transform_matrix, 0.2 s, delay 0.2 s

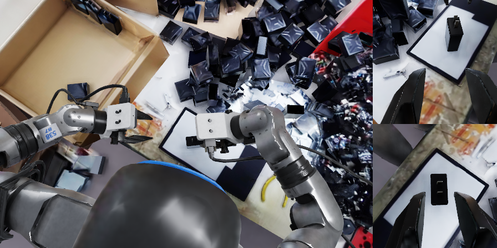R 208 0 102, -26 58 -77, 92 40 -1, 29. L 189 126 105, 26 -78 -58, -95 -32 1, 40. Camera 94 3 760, 20 6 -98, 31 -95 0
right matrix: -0.301 0.916 -0.265 0.208 0.706 0.401 0.584 0.000 0.641 -0.011 -0.767 0.102; gripper: 0.029
left matrix: 0.190 -0.948 0.257 0.189 -0.543 -0.319 -0.777 0.126 0.818 0.008 -0.575 0.105; gripper: 0.040

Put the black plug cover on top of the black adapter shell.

right matrix: -0.243 0.940 -0.240 0.224 0.681 0.341 0.648 -0.040 0.691 -0.005 -0.723 0.129; gripper: 0.031
left matrix: 0.190 -0.948 0.257 0.189 -0.542 -0.319 -0.777 0.126 0.819 0.008 -0.574 0.105; gripper: 0.041
